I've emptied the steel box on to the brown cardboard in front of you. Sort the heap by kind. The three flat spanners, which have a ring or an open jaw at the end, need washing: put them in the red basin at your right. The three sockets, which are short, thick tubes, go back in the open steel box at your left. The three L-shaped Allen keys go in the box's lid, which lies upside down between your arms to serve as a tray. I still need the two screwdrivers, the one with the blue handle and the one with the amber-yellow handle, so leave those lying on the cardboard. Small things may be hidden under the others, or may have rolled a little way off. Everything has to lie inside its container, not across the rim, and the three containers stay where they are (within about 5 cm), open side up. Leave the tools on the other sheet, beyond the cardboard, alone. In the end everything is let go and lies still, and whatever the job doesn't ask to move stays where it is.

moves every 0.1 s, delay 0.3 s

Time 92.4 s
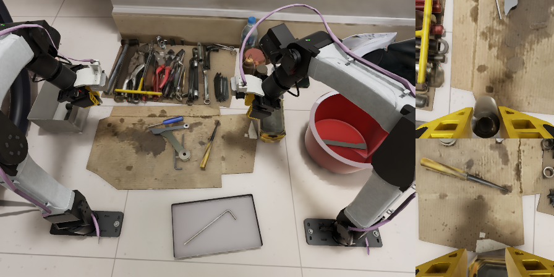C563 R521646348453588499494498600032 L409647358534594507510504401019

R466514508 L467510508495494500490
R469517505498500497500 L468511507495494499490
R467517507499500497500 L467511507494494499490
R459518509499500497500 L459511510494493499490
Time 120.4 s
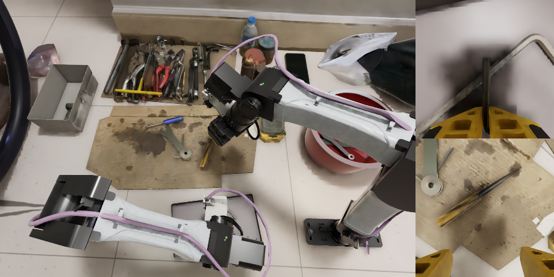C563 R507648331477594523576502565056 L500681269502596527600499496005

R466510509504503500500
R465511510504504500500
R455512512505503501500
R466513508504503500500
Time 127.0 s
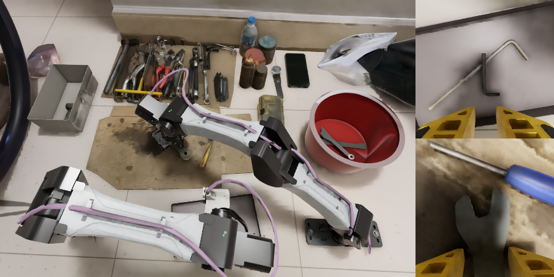C563 R463681342477594527578501563037 L500663269502596526600498497017

R508463498 L500502500
R511459498 L500502500
R515460497 L500502500
R511459498502500502490 L500502500
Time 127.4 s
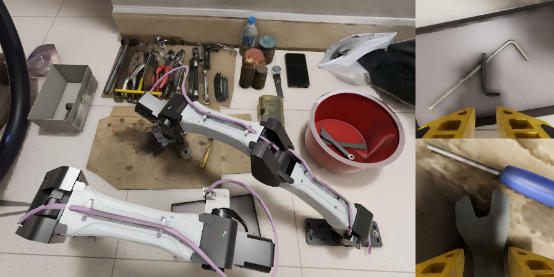C563 R464678343479594525578500563037 L500663269502596526600498497017

R509452499504500505490 L500502500
R507450499504499506490 L500502500
R506452499505499507490
R503454502505499508490
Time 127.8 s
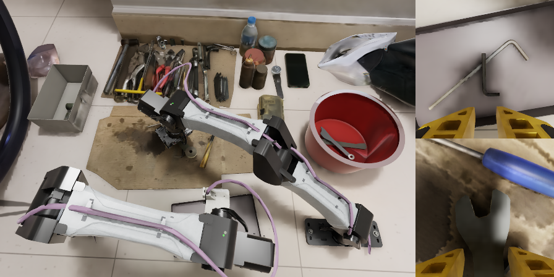C563 R469678342484596523578498562037 L500663269502596526600498497017

R502458502505499507490
R500459503505499507490
R500460502505499507490
R501460501505499507490
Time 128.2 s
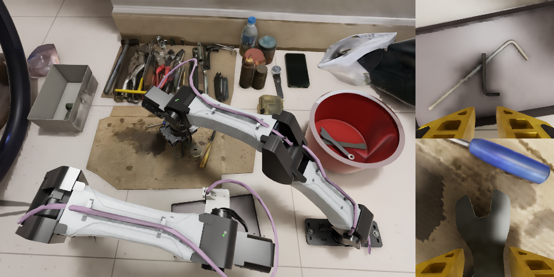C563 R473674341485596522578498562037 L500663269502596526600498497017

R500460501505499507490
R497461502505499508490
R495463502505499508490
R495465502505499508490
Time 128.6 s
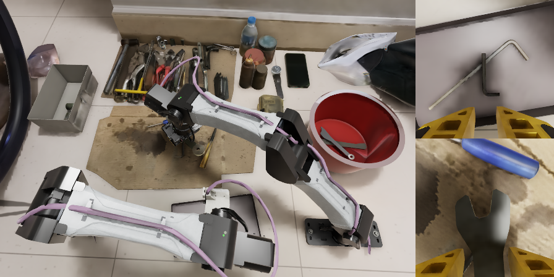C563 R475673341485596522578498562037 L500663269502596526600498497017

R495466502505499507490
R494465502505499507490
R494466502505499507490
R495473502504500506490
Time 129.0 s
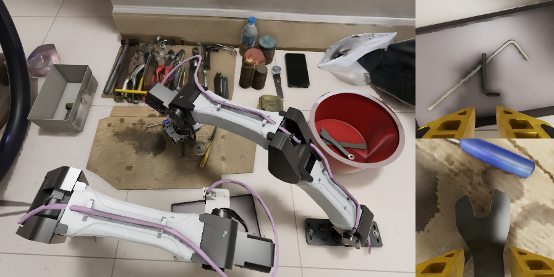C563 R475672341484596522578498563037 L500663269502596526600499497017

R496483501503500504490
R498496500
R500506499
R501508499
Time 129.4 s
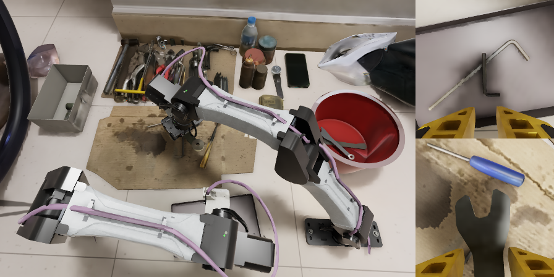C563 R473662342477594526578501563037 L500663269502596526600499497017

R501508499
R501508500
R501507500
R501506501
R501506500
R501506500
R501506500
R501505500
R500505500
R500505500
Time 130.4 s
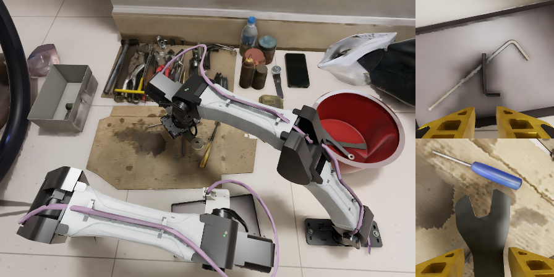C563 R474662342478594527578501563037 L500663269502596526600499497017

R500504500
R500502500
hold
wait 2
R512494500
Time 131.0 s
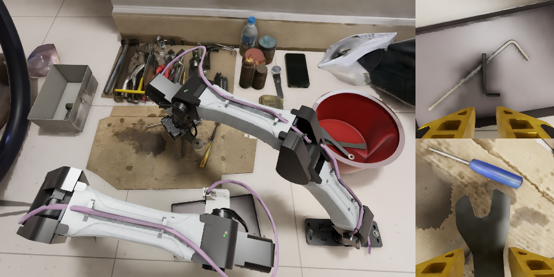C563 R474663342478594526578500563037 L500663269502596526600499497017

R525489499
R537480498
R539459502503500505490
R535445507506499509490
R534446505506498510490
R535456502505497508490
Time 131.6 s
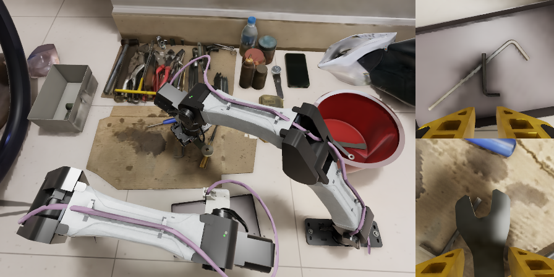C563 R485669340486597522579497562037 L500663269502596526600499497017

R537465499503497506490
R524473499502497505490
R524473499503497506490
R527472498503497506490
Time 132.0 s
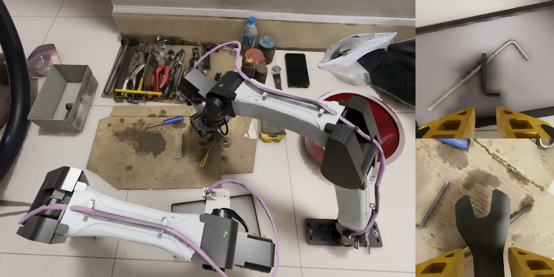C563 R498659341482595526579498561037 L500663269502596526600499497017

R537471495502497505490
R527471499503497506490
R527472499503497506490
R530476496502496505490
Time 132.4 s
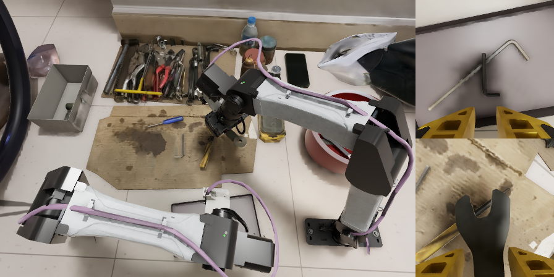C563 R509656341482595527579498561037 L500663269502596526600499497017

R538477495502496504490
R528477497502497504490
R528477496503496505490
R531481494502496504490
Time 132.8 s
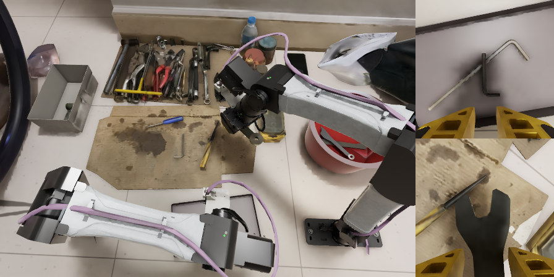C563 R519652341481594528580499561037 L500663269502596526600499497017

R539483492501496504490
R529482495502497504490
R529482494502496504490 L496498508500500500506
R531485492501495503490 L493496516499500500506
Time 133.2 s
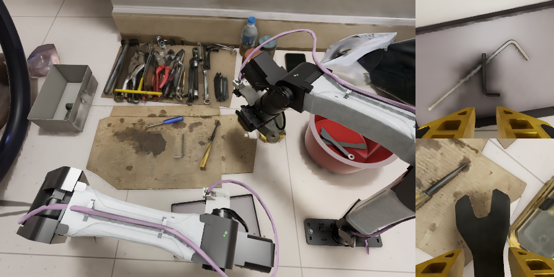C563 R531650341480593529580499560037 L500663269502596526600499497017

R539487490500495503490 L491493522498500500500
R530487492501496503490 L494489519498500498500
R529488491501495503490 L494482523496500496500
R530490490501494503490 L490480527495501496500
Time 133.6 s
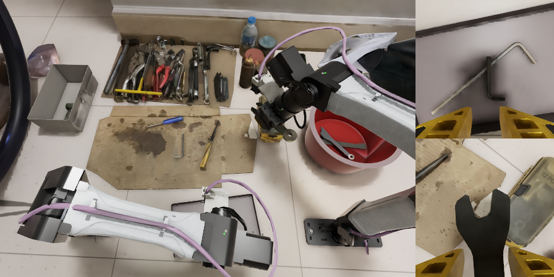C563 R542647342479593531581499559037 L498666272498596527600503498022

R537491489500494503490 L486480535494500496500
R529490490501495503490 L490482527495501496500
R526490489501494503490 L491484525495502497500
R527491489501493504490 L490486526494503497500
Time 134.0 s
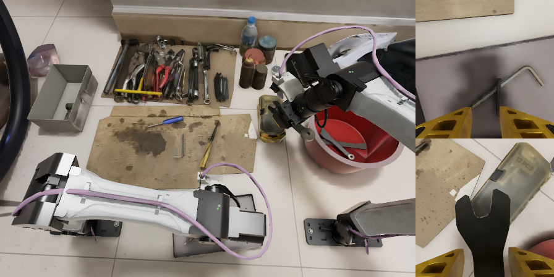C563 R554647342479593531581498558037 L495663282498597524600502500022

R535492488501494504490 L486486532494503497500
R526492490501495503490 L489486527495502497500
R523492488501493503490 L490485526496502496500
R524492489501492504490 L490487527495503496500
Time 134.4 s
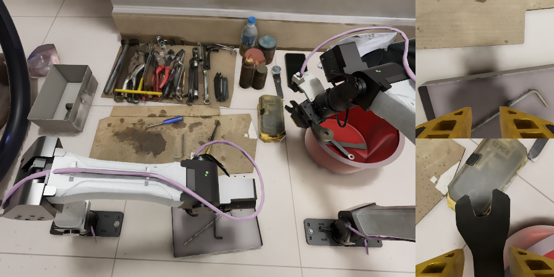C563 R566646342479592532582498558037 L491661292497598519600503502022

R534493489501494505490 L486487532494503496500
R524493489501494504490 L489487527496502496500
R519498488502492504490 L489488526496503496500
R518503488502491504490 L489490527496503496500
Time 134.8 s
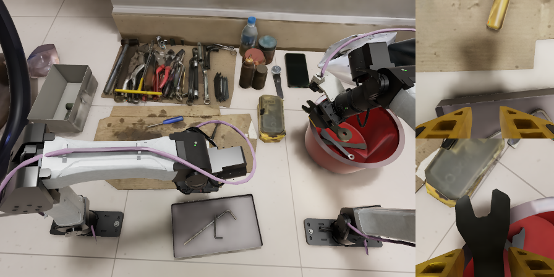C563 R578646342479592533582498557037 L487660302497599515600502503022

R527508489502493505490 L486490533495503496500
R522517492503494504490 L484492540495501496500
R511527495503493504490 L486494539495503496500
R503535498503493504490 L488496538495504496500
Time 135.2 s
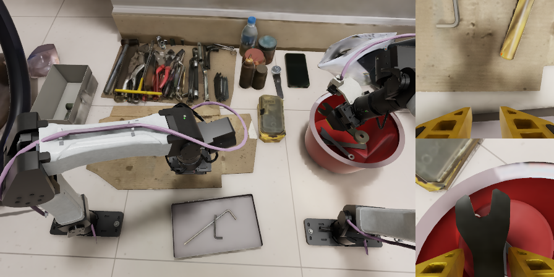C563 R589649340479592532582499558037 L483660312497599510600502504022

R498534502504494505490 L492502534495504496500
R497528506506495504490 L495508528496504497500
R495521508507496504490 L499509522496504496500
R494516509507496503490 L502507519498503495500
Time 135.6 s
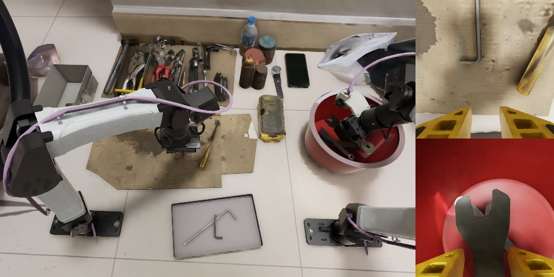C563 R594661336477593528580501560037 L476660325498600505600502506022

R495510508506497503490 L504504517499502495500
R495508507505497504490 L505504513500502495500
R494506505504497504490 L506505509500502496500
R494506503504498504490 L506505507500501496500
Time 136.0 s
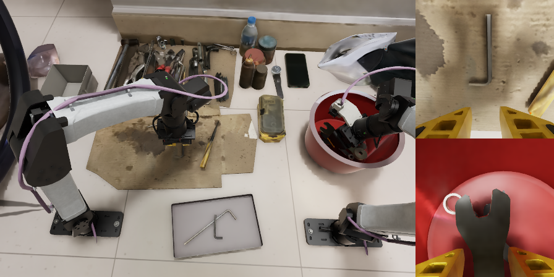C563 R594670337477593530579500561037 L473665331498600501600502505022

R493505502503498504490 L504506505499501497500
R493504502503498504490 L502507505
R494504503503498504490 L501508504
R493503502502498504490 L501508504
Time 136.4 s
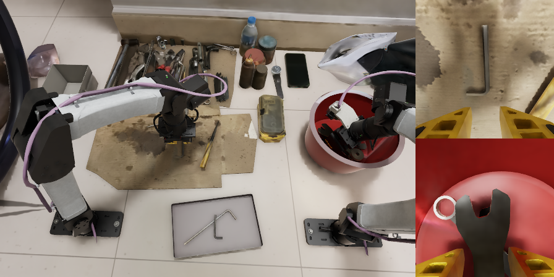C563 R595673338477592531579499561037 L474667332499600501600501504022

R493501501502498504490 L502505503
R493498501502498504490 L503502503
R493496500502498504490 L503500503
R493496500502498505490 L502499502
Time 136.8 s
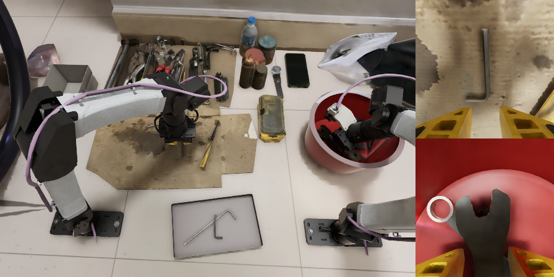C563 R595676338477592532579498561037 L474669333499600500600501503022

R493496499501498505490 L502499502
R493496499501498505490 L502499502
R494497499501498504490 L502499502
R495497498501499503490
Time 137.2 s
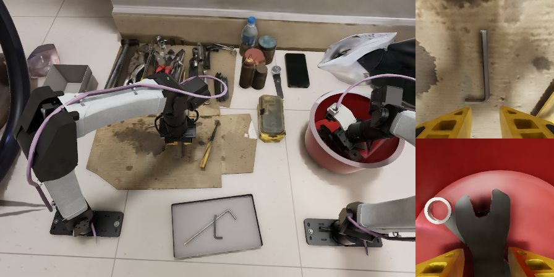C563 R595676339477592533579498561037 L474669333499600500600501503022

R497498498
R498498498
R500498499
R500497499
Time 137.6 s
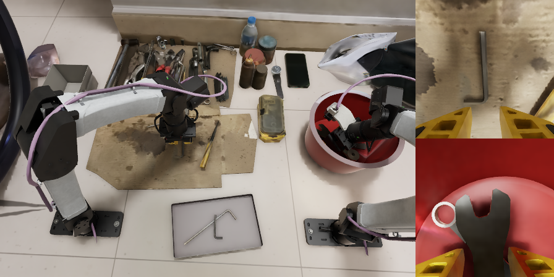C563 R593675339473591533578501562037 L474669333501600500600499503022

R501498499
hold
hold
hold
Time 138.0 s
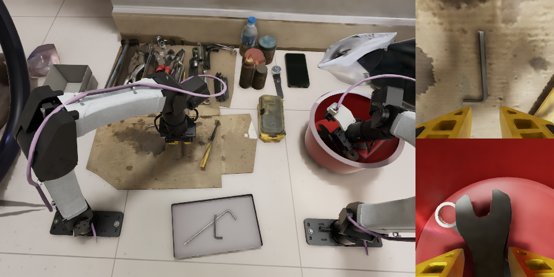C563 R593675338473590534578500562037 L474669333501600500600499503022

hold
R500501500499500499514 L500508501
R500500500500500499514 L500517502500499500500
R500500500500500499513 L499524501
L498528499
R501490500 L498526499
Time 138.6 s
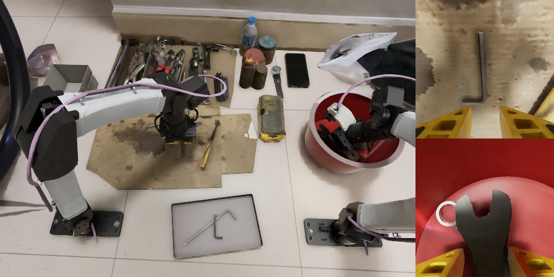C563 R593675338473590533578501562049 L475670334501600500600499503022

R501479500 L500522500
R501465501 L500518500
R502454503 L500516499
R501459501 L499512499
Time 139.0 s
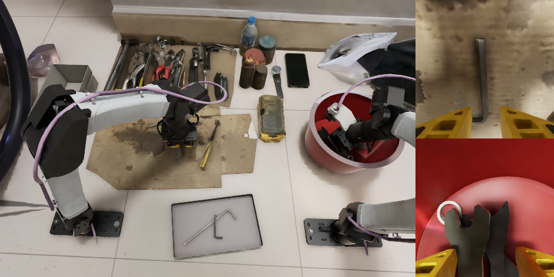C563 R593673337473590533578501562049 L475678334501600499600499504022

R500461496497500500500 L498510498
R499462493495500501500 L497509498
R500463494496500501500 L497509497
R499459495 L496508496
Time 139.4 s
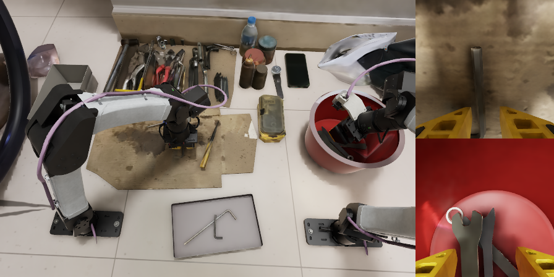C563 R593659340474589536578498562049 L475681335502600500600498504022

R498458494497500500500 L496507496
R498468494497500500500 L496505496
R499481494 L496505495
R499495493496500500500 L495505495
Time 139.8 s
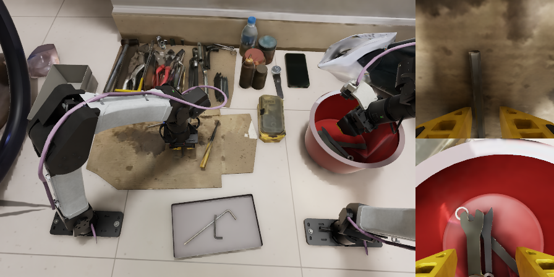C563 R593647340473590535578499562049 L475682335502600500600498504022

R500499495497500500500 L495505495
R501498499 L495505495
R501498501 L495505495
R501497502 L495505495
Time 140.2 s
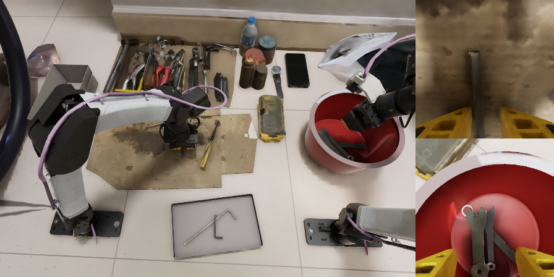C563 R593643338473590533578501562049 L475682335502600500600498504022

R501497502 L495505495498499502477
R502498502 L495505495498499502477
L497505496499499501492
L498505496499499501495
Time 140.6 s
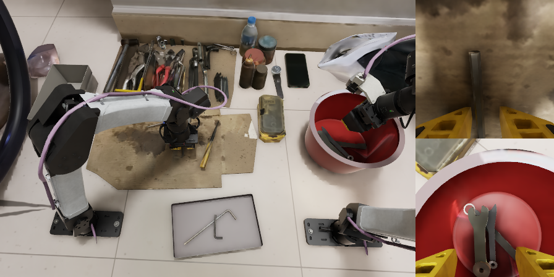C563 R593642338473590533578500562049 L475682335501600500600499504008

L498505496499499501495
L498505496499499501495
L498500496
L498494496
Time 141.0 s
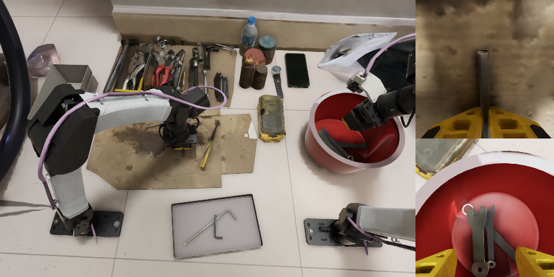C563 R593642338474590534578500562049 L475682335501600500600499504006

L498484495
L500474496
L502464491
L506457488
L509455488502499497495
L508463490502500497495
L507469490502499497495
L507474490
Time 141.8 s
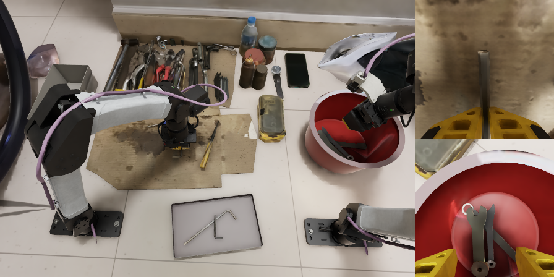C563 R593642338473590533578500562049 L474676332499600498600502505006

L508474489502499498495
L510473490502499497495
L509472492503499496495
L508473494503499496495
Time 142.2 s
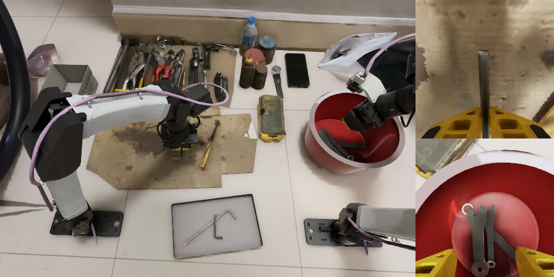C563 R593642338473590533578500562049 L475673329498600497600503504006

L508474493503499496495
L508474493503499497495
L508476495503499496495
L507477497503499496495
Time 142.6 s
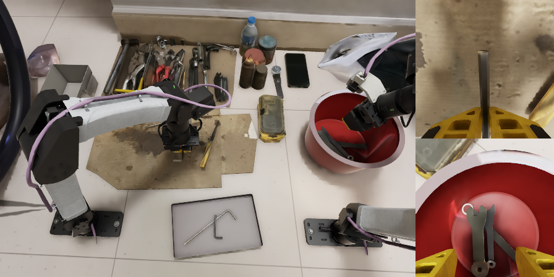C563 R593642339473591533578500562049 L476671326498600497600503505006

L505479499503499496495
L505480500503500496495
L506480500503500496495
L506480500503500496495
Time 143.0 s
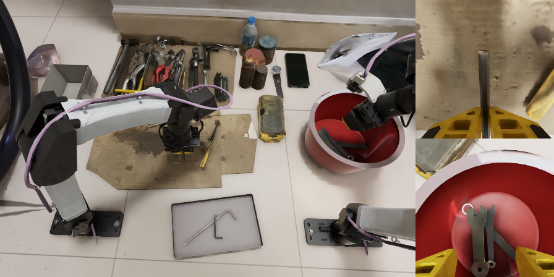C563 R593642339473591533578500562049 L476670325497600497600503505006

L505482500503500497495
L503489500
L500497499
L499502500
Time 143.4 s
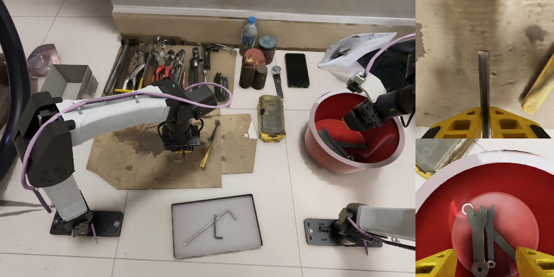C563 R593642339473591533578500562049 L478665325501600499600500505006

L499503500
L500503501
L500503501
L500503501
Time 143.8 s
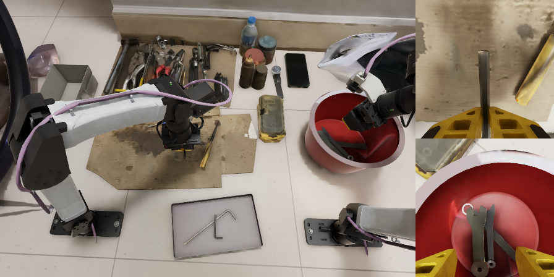C563 R593642339473590533578500562049 L478664325501600500600499505006

L500503501
L500502501
L500502501
L500502501
L500502501
L500502501
L500502501
L500502501
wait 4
L508500490
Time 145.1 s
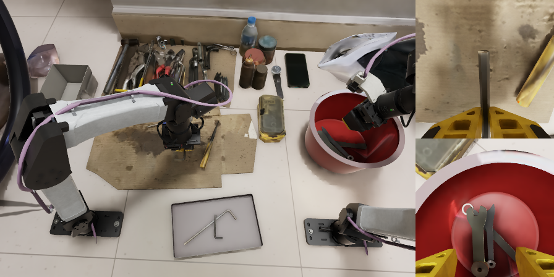C563 R593642339473590533578500562049 L478664325500600500600500505006

L515500480500501499495
L523499469499502499495
L526499465
L525499467499500499495
L525498467
L525498467499498500495
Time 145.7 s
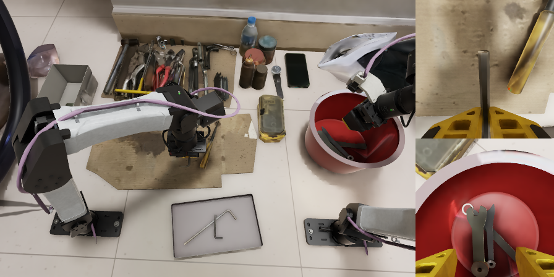C563 R593642339473590533578500562049 L484665317500600500600500500006

L524498467499498500495
L523499466498498501495
L521500465498498501495
L521500466498498501495
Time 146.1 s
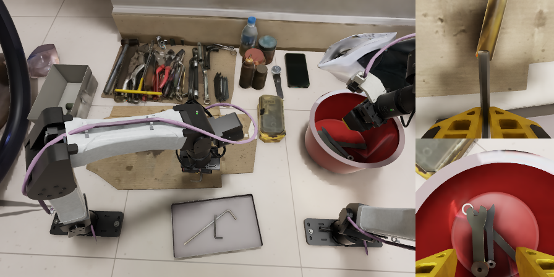C563 R593642339473590533578500562049 L494664306502600501600498497006

L521502465498499501495
L521503464
L521504465498499502495
L520507465
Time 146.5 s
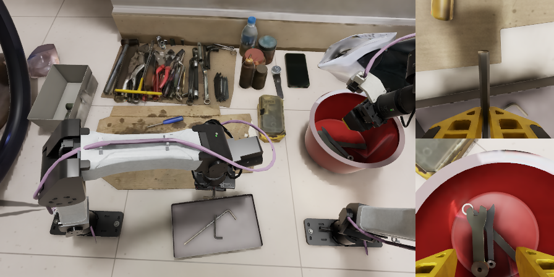C563 R593642339473590533578500562049 L502665295502600501600498495006

L520510466498499502495
L518512468
L515517473499499502495
L511519478
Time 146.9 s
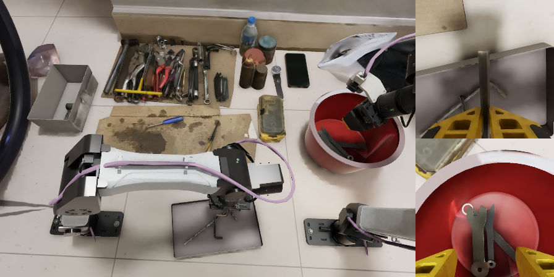C563 R593642339473590533578500562049 L511667283503600501600497492006

L508518484
L509515488499498500495
L509510491
L507509494
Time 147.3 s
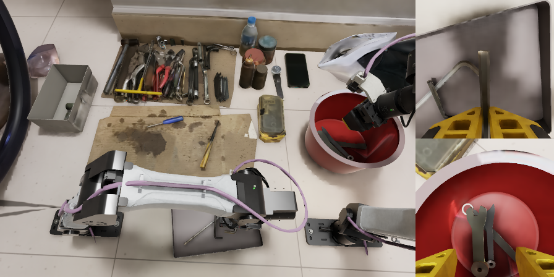C563 R593642339473590533578500562049 L515673275500600500600500491006

L505509496
L503510497
L501511498499500500495
L499513497
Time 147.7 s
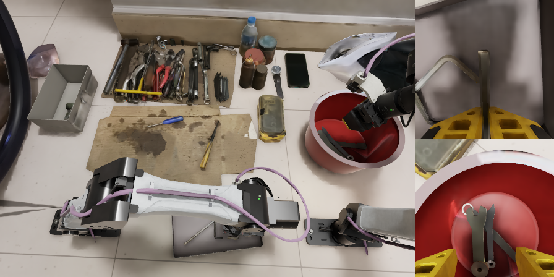C563 R593642339473590533578500562049 L517676273501600500600499492006

L498514497
L495514497499500503495
L494512498499500503495
L493509498499500503495
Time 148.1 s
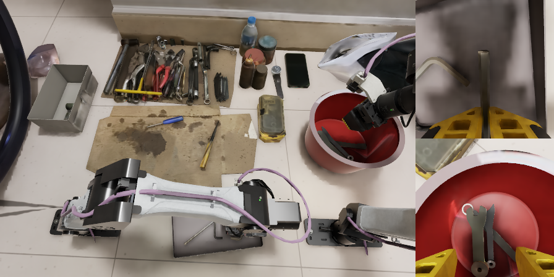C563 R593642339473590533578500562049 L519678272504600500600496492006

L493507498499500503495
L493507498499500503495
L493507498499500503495
L494506499499500503495
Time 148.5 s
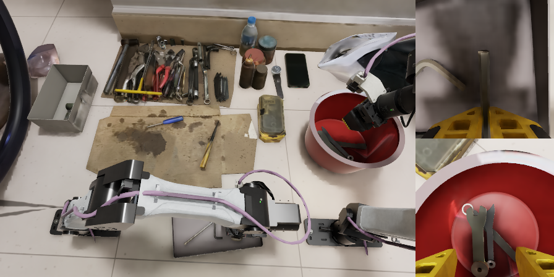C563 R593642339473590533578500562049 L519679272504600500600496492006

L496504499
L498502499
L498500499
L498500499
